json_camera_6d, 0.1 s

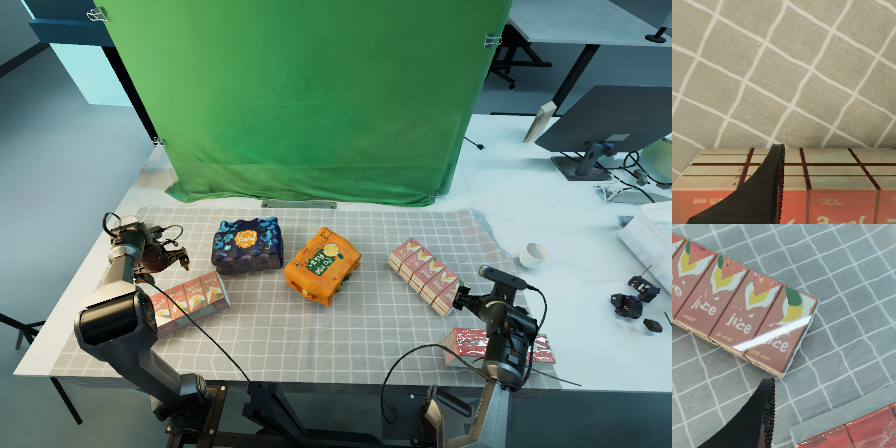R 360 195 732, 25 9 96, 91 33 -26, 97. L -487 141 875, -8 52 85, 88 -36 30, 88. Camera 890, 3 -62 -78
{"right": {"position": [0.360, 0.195, 0.732], "rotation": [0.344, -0.939, -0.001, 0.906, 0.332, -0.263], "gripper": 0.097}, "left": {"position": [-0.487, 0.141, 0.875], "rotation": [-0.462, -0.774, 0.433, 0.883, -0.359, 0.302], "gripper": 0.088}}

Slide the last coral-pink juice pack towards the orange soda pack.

{"right": {"position": [0.360, 0.195, 0.732], "rotation": [0.344, -0.939, -0.001, 0.906, 0.333, -0.263], "gripper": 0.097}, "left": {"position": [-0.488, 0.161, 0.899], "rotation": [-0.468, -0.723, 0.508, 0.883, -0.354, 0.309], "gripper": 0.089}}
